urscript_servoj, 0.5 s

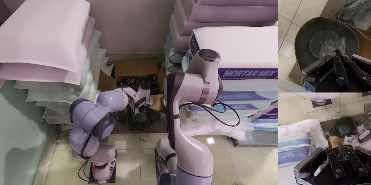R joints -16 -54 6 -113 6 66 1, 203 -242 721, 9 -1 -100, 17 99 0, 24. L joints -7 4 -31 -139 7 135 16, 365 -26 245, -6 12 -99, 86 51 1, 2. Camera -176 0 1379, 54 -3 -84, -2 -100 2
servoj([-0.2716, -0.9449, 0.1092, -1.9784, 0.0987, 1.1483, 0.0163]) # right
rq_move(186) # right
servoj([-0.1247, 0.0623, -0.5426, -2.4184, 0.1182, 2.3619, 0.2765]) # left
rq_move(248) # left

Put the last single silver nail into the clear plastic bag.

rq_move(184) # right
servoj([-0.1191, 0.2578, -0.4896, -2.3174, 0.2602, 2.4457, 0.3224]) # left
rq_move(254) # left
